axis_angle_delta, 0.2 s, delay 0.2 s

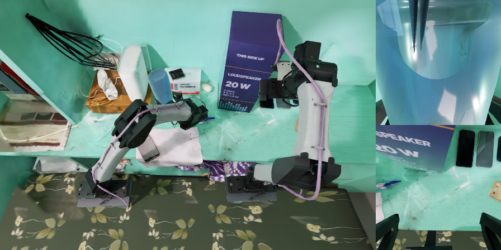R 270 -360 304, 44 -2 -90, -2 -100 1, 90. L 373 56 156, 81 58 -8, -58 82 0, 72. Camera -156 -25 875, 47 -3 -88, -3 -100 1

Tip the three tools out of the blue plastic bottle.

right position: 0.0 0.0 0.0
left position: -5.9 2.6 0.4; rotation: -0.87 -0.45 -0.21 18.3; gripper: 6.0
